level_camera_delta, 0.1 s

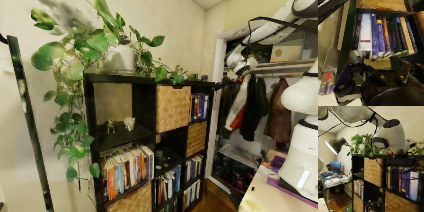R 491 37 989, -48 64 60, -78 0 -62, 88. Camera -46, 0 19 98, 100 -2 0

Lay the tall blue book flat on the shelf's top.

R498502502501500501498
